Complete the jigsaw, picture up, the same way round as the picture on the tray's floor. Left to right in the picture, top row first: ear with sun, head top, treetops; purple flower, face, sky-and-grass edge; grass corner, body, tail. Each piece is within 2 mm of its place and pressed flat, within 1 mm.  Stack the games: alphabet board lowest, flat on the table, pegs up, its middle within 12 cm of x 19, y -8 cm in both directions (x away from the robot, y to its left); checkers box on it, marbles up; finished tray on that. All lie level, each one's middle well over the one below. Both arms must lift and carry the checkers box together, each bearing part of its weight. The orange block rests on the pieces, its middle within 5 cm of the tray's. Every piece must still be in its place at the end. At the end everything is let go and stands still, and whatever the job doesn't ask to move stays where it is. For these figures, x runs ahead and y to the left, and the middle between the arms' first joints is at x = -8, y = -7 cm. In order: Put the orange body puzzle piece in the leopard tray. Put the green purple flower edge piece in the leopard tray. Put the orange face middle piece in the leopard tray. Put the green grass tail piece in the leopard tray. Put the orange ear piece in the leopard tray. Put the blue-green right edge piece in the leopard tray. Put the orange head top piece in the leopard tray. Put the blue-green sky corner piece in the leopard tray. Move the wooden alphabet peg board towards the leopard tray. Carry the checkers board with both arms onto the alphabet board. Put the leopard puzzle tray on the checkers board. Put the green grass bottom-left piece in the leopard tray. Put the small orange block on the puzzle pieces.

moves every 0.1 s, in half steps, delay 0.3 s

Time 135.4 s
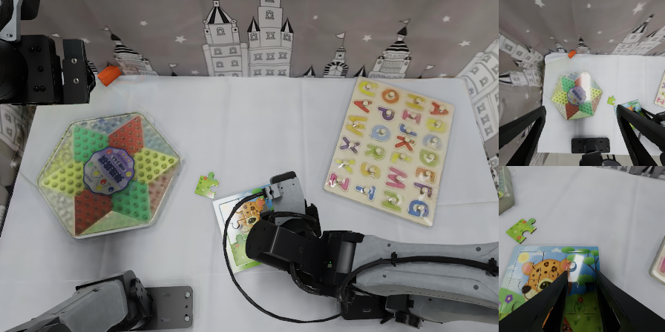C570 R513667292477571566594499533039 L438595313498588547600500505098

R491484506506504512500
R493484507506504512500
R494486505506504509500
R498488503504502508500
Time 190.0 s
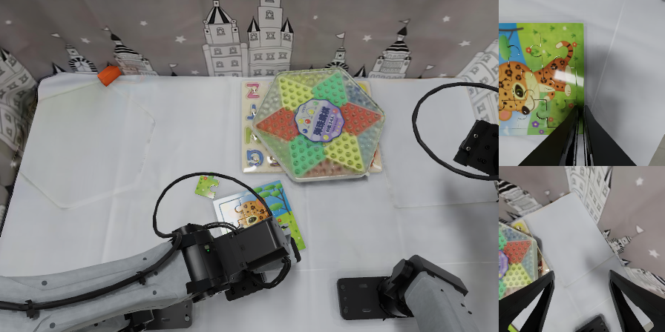C570 R597631304524586545588499453076 L503670264529595509532499405010

L496440495
L497414493
L495400489
L502408514499506502492
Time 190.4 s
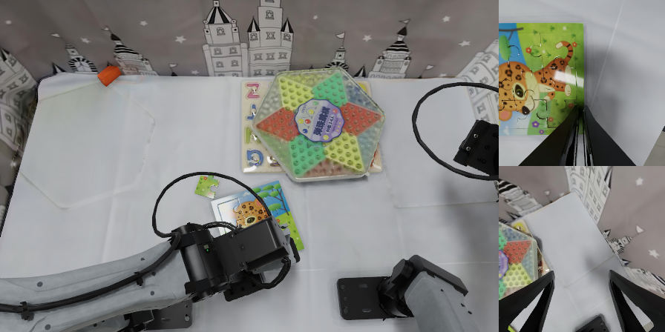C570 R597631304524586545588499453076 L502668264528596508532499405009

L508422540499514504492
L516454563498520506492
L522476568499526504492
L526488556499530502492
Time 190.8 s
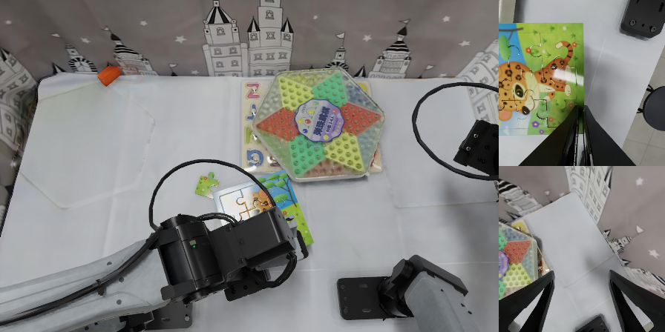C570 R597631304524586545588499453076 L504654266531595510533499406009

L534488559500532497492
L542482565502532494492
L543480563502530494492
L545480567503530492492
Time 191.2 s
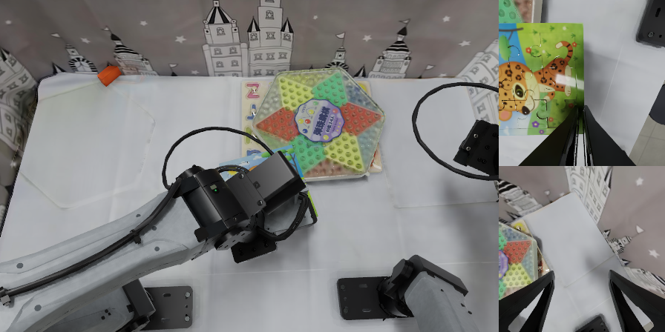C570 R597631304524586545588499453076 L506652278526596507528499404009

L546482570501530491492
L542484565501528491492
L542484565500528493492
L542482565500528493492
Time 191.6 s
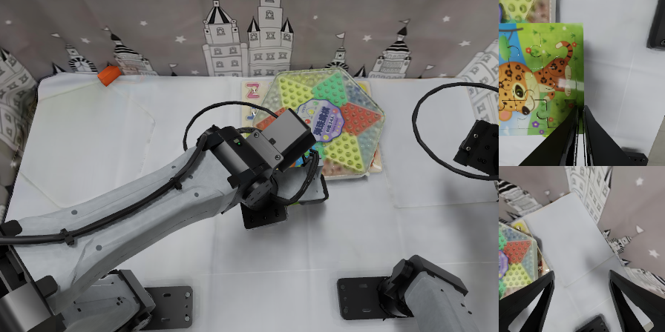C570 R597631304524586545588499453076 L512652289526596504518499402009

L540482561499526494492
L537486561499526494492
L536486560498528496492
L533488556496526495492
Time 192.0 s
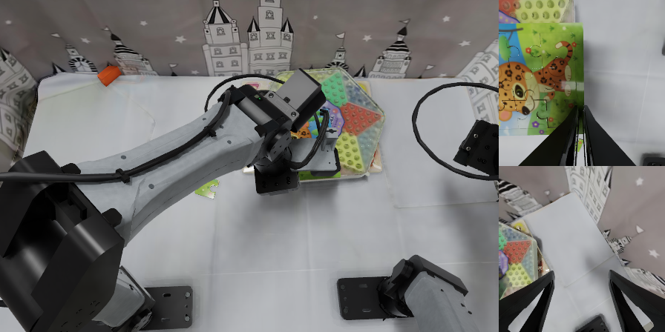C570 R597631304524586545588499453076 L518652302527596502508500400009

L529498548495524496492
L524506535495522496492
L522510528495520496492
L517504514495516496492
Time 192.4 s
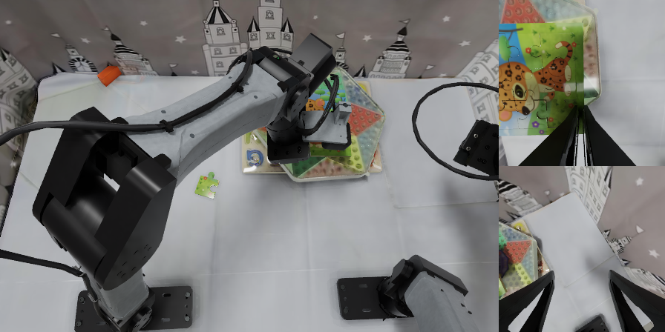C570 R597631304524586545588499453076 L523652314528596500499501400009

L513506507496510495492
L510506500496508495492
L510510497496506495492
L510514497496506495492
